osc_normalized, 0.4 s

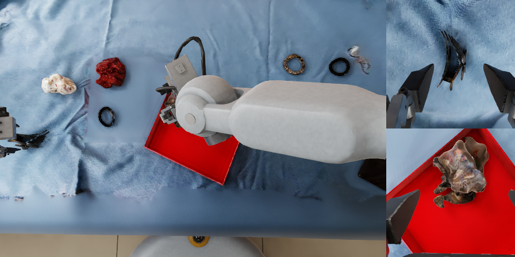R 499 32 111, 27 16 -95, 50 -86 0, 95. L 410 457 104, 6 -10 -99, -99 -14 -5, 60. Camera 293 -7 856, 19 2 -98, 1 -100 -2

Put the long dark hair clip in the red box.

[0.002, 0.001, 0.002, 0.000, 0.001, 0.000, -0.94, 0.000, 0.072, -0.037, 0.010, 0.044, -0.107, -0.21]
